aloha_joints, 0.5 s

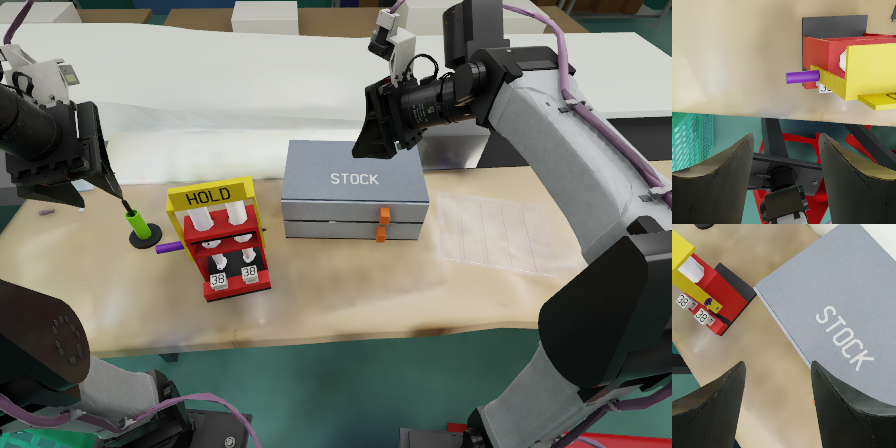R joints 13 97 99 -46 -43 -22, 385 -28 283, 36 78 -51, 85 -50 -16, 48. L joints 31 82 101 -86 14 9, 242 334 283, 45 -1 -89, 29 -95 16, 49. Camera -69 -6 628, 64 3 -77, 7 -100 2
[0.541, 1.436, 1.769, -1.494, 0.245, 0.164, 0.56, 0.231, 1.695, 1.731, -0.803, -0.744, -0.384, 0.56]

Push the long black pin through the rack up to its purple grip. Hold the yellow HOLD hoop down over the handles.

[0.301, 1.451, 1.878, -1.500, 0.135, 0.179, 0.57, 0.231, 1.698, 1.719, -0.794, -0.744, -0.383, 0.57]
